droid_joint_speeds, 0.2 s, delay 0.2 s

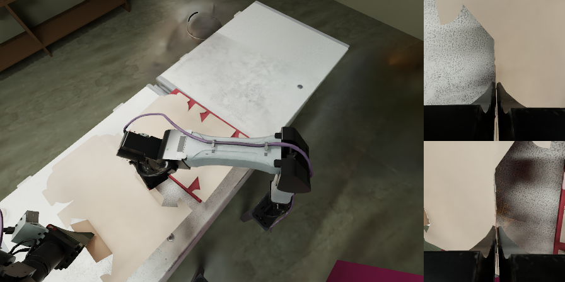R joints 35 100 88 -46 -6 43, 323 48 163, 36 39 -85, -3 -90 -43, 2. L joints 18 94 81 -58 30 10, 340 259 155, 42 -39 -82, -3 -91 41, 2. Camera 90 18 777, 29 -31 -91, -72 -69 0

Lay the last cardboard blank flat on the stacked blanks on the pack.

[-0.39, -0.18, -0.20, -0.03, -0.21, -0.38, 1.00, -0.46, -0.15, -0.19, 0.28, -0.20, -0.51, 1.00]
